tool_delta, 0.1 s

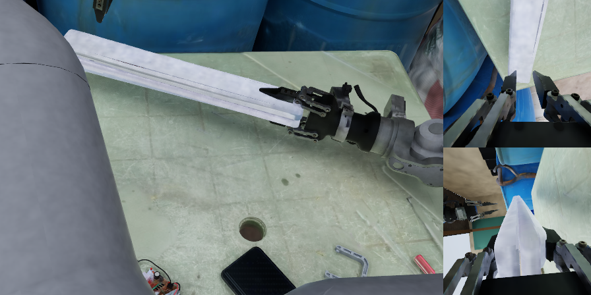R 154 600 587, -96 2 27, 2 100 -2, 46. L -121 508 660, -17 98 4, -19 1 -98, 24. Camera 700, 11 78 62, 99 -14 0

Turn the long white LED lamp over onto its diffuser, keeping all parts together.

R508508495498496499455 L500500505500500500499
